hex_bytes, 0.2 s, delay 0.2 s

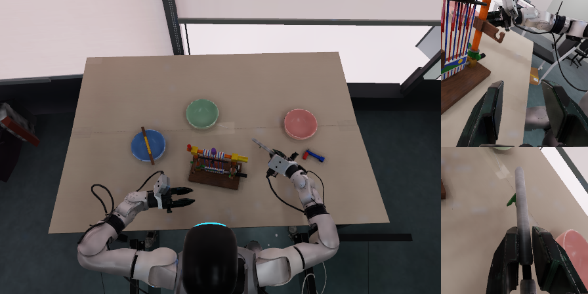R 192 981 389, -46 43 77, 55 -55 64, 12. L -95 920 220, 98 16 14, 20 -43 -88, 37. Camera 1077, 0 92 39, 100 0 0

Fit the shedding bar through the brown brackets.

9D386F7B38948C468EFFF80080080080080080088C
